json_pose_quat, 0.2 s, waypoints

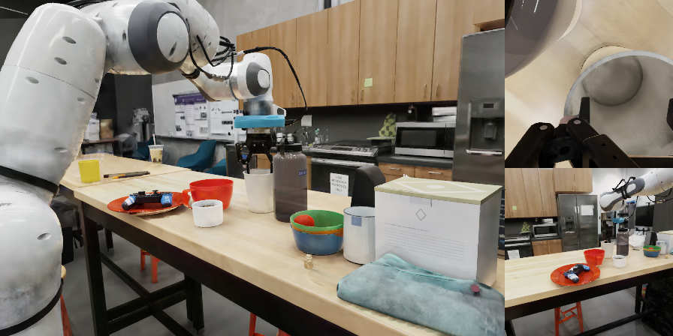R 669 3 109, -3 -1 -100, -42 91 1, 66. Camera -180 -481 282, 85 51 -15, 51 -86 -4
{"arm": {"position": [0.669, 0.003, 0.109], "rotation": [0.014, 0.215, -0.976, 0.000], "gripper": 0.066}}

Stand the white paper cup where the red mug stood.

{"arm": {"position": [0.671, 0.003, 0.093], "rotation": [0.005, 0.215, -0.977, 0.001], "gripper": 0.065}}
